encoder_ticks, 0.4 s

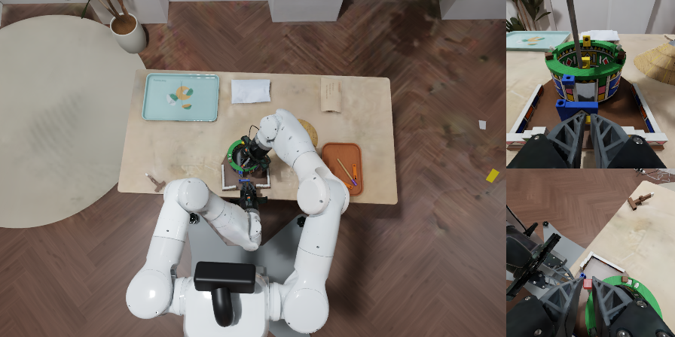R joints 18 -79 -54 -59 77 -22 71, 444 -7 183, -35 47 -81, 81 58 -1, 9. L joints 5 -98 49 -101 -116 -54 90, 396 -17 57, 85 10 -51, 10 -99 -2, 5. Camera 112 -71 1398, 26 2 -97, 5 -100 -1
2258,1145,1429,1379,2923,1793,2855,9,2105,935,2607,895,723,1434,3067,5

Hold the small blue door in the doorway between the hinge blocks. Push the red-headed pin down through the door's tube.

2228,1132,1446,1425,2944,1781,2885,0,2124,932,2611,933,725,1433,3049,0
